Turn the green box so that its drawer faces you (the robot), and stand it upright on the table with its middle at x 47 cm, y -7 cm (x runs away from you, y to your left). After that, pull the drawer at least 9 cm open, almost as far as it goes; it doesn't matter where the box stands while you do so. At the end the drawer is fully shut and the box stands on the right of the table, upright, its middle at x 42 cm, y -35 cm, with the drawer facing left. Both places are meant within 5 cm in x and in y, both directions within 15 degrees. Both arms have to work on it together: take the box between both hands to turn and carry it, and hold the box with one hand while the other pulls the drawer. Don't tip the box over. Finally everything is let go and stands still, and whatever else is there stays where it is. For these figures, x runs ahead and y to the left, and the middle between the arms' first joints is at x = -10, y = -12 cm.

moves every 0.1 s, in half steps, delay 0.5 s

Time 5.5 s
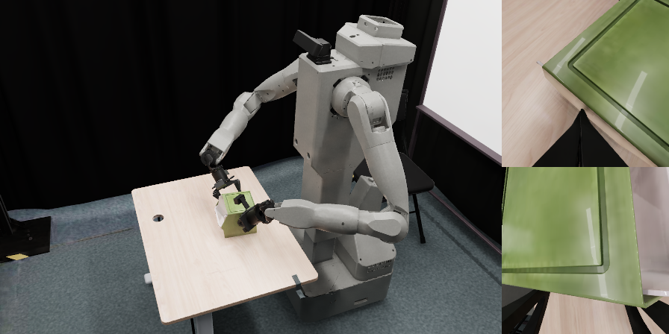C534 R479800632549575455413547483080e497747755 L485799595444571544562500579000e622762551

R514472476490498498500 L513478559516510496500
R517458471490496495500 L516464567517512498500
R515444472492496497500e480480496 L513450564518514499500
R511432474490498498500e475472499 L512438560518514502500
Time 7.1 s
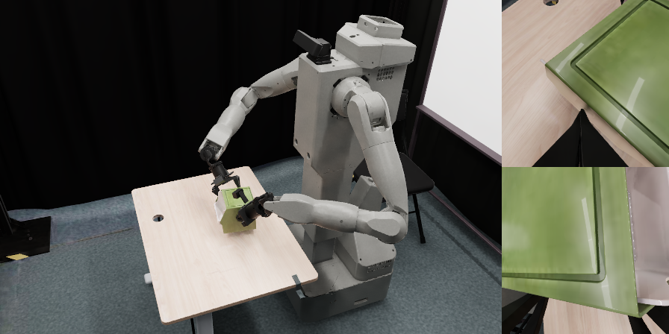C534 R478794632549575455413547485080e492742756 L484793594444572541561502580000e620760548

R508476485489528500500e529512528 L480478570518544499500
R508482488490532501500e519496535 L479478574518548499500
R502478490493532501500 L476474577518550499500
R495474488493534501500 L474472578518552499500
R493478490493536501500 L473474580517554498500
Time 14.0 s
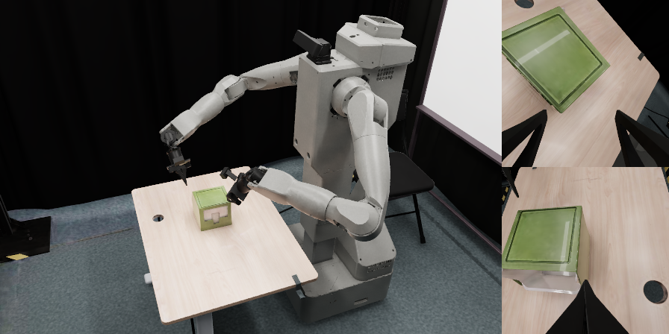C534 R428779633538572442409517461000e476723748 L479778619456574551545468584079e590737526

R495496477497492503500 L508504520501494499500e489496500
R497496479499494501500 L512504527503494497500e486494499
R496498481499494501500 L506496521
R495498483497494503500 L495490513501496501500
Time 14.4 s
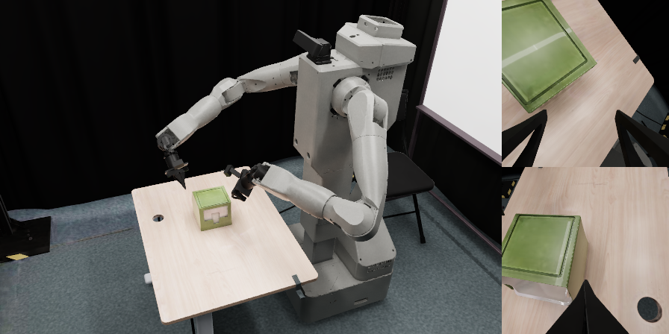C534 R427780627542572444412515454000e473723740 L482779626454574550538465586079e588739527

R496498487 L501496510
R499496493 L503498509
R500498497 L503498506
L501498504
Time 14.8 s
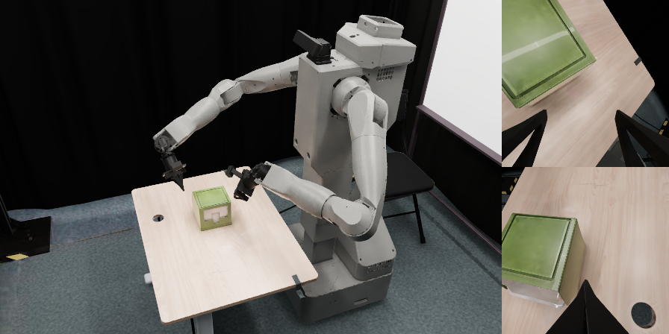C534 R426780624544572445414514450000e472723735 L484781629454574549533464587079e587739527

L501498504
L501500504
hold
hold
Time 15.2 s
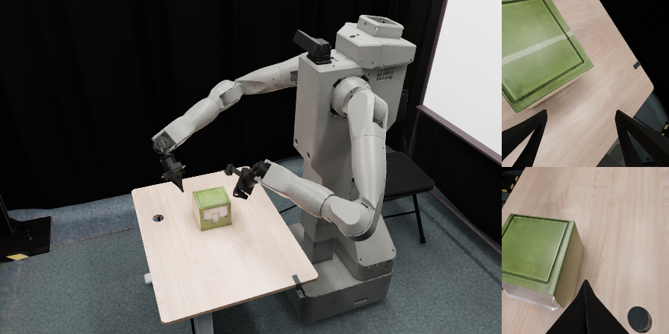C534 R426780622544571446415513448000e472723733 L483780630452574548532464588079e586739528

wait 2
R500506497499490501500 L500506503501490499500
R500512494497482503500 L498512504503482497500
R503520489497474503500 L502522511506474495500
R506522483494466503500 L502528514506468495500
R506524480493464504500 L501528516506466495500
R506524480493466504500 L502528520507466493500
R509530483493466504500 L497532517509466495500
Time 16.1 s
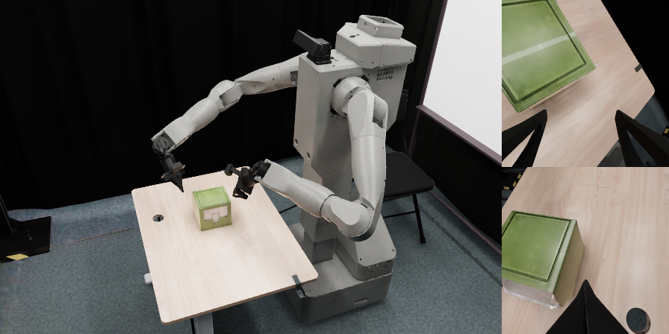C534 R426780622546571447418512444000e471723731 L482780630450574546528464589079e586740529

R510538485493464504500 L491540514509466495500
R522552488494464503500 L484556509507464496500
R533562489494466503500 L476568503507464496500
R538544494496478501500e504506480 L472548502506478497500
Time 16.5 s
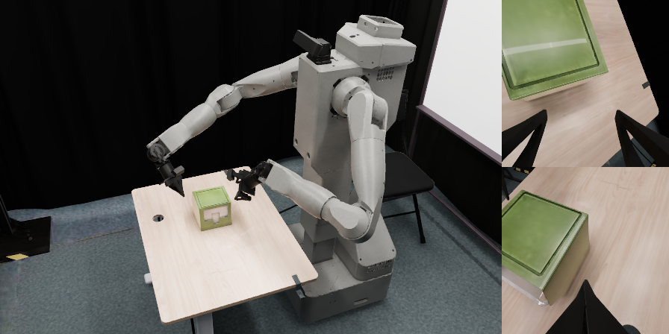C534 R427785621556571456433507426000e470724721 L482785631443574535505460592079e588747534

R542530504499490499500e498498515 L469524496501490499500
R522504509 L471504492
R503490509 L476498489
R500492503 L486498494
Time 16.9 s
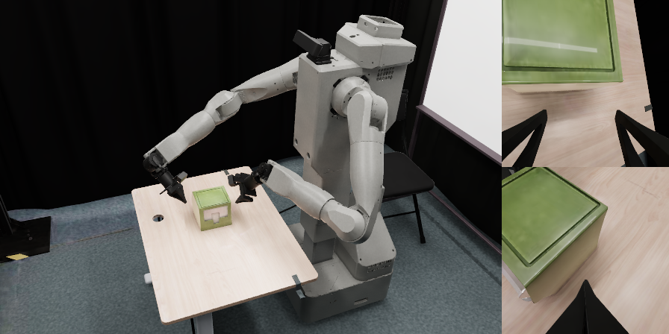C534 R429793619563571468454500411000e471726709 L479793634437574524481455587079e589755542

R507496502 L490500495
R508500500e491484511 L490500495
R510500499e491482511 L490500495e485488490
R506494503 L487500495e483486488
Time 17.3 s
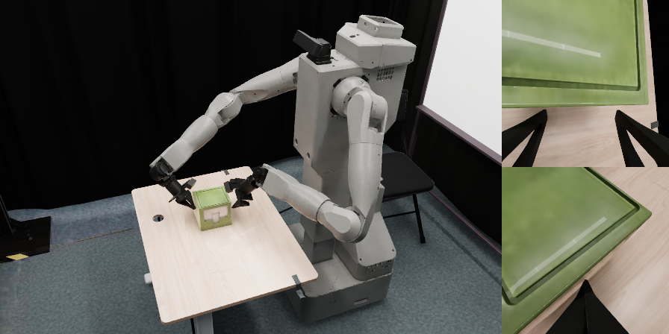C534 R437800620566571474463500407000e472727709 L474798634436574521473454585079e587759547

R507494505 L481496491
R517504506503498497500 L477490481498498504500
R527508508504494496500 L470486473495496507500
R528500507503492494500 L466474469494494508500
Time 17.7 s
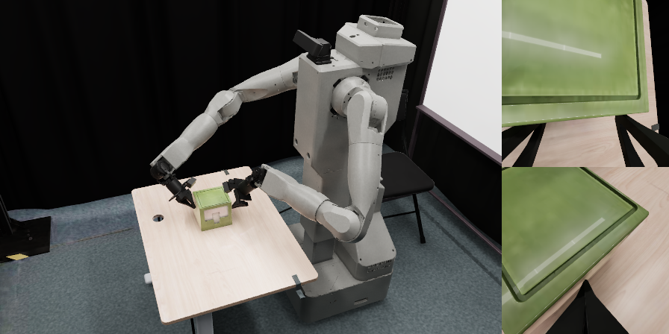C534 R438799620565570472461499408000e471725711 L473798633436574520473454585079e586759547

R528492507502492493500 L463464466494494511500
R530490505503492492500 L459460464492492512500
R529494508505492493500 L459462464494492514500
R531484507505492493500 L460452466495492513500e481480482
